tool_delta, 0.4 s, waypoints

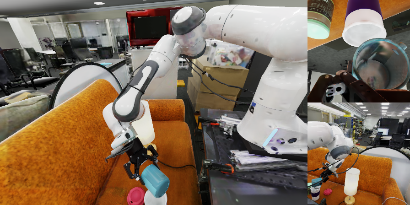R -28 492 302, 54 66 -53, 72 -3 69, 80. Camera 718, -2 46 89, 100 4 0

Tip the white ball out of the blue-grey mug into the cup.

R558543467475517490460
